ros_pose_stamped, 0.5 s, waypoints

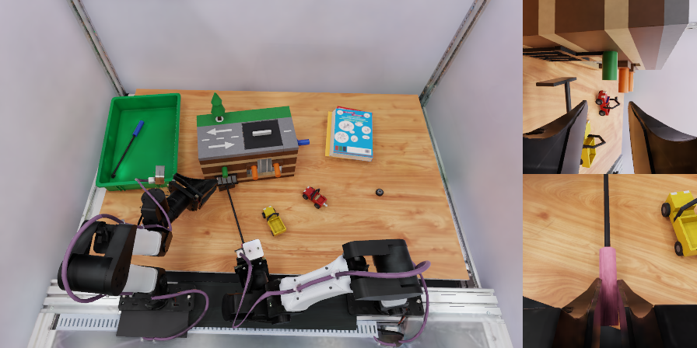R 102 65 61, 90 30 -33, 32 -95 1, 16. L 295 175 114, 84 -51 -18, 5 -25 97, 36. Camera -164 19 960, 51 1 -86, 2 -100 0
right_pose: {position: {x: 0.1015, y: 0.0646, z: 0.0608}, orientation: {x: -0.806, y: -0.132, z: -0.570, w: 0.090}}
right_gripper: {position: 0.0157}
left_pose: {position: {x: 0.2951, y: 0.1749, z: 0.1139}, orientation: {x: 0.701, y: 0.314, z: 0.367, w: 0.525}}
left_gripper: {position: 0.0356}

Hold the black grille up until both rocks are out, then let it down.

right_pose: {position: {x: 0.1015, y: 0.0651, z: 0.0610}, orientation: {x: -0.806, y: -0.131, z: -0.570, w: 0.091}}
right_gripper: {position: 0.0000}
left_pose: {position: {x: 0.3069, y: 0.1676, z: 0.1112}, orientation: {x: 0.700, y: 0.315, z: 0.367, w: 0.525}}
left_gripper: {position: 0.0364}
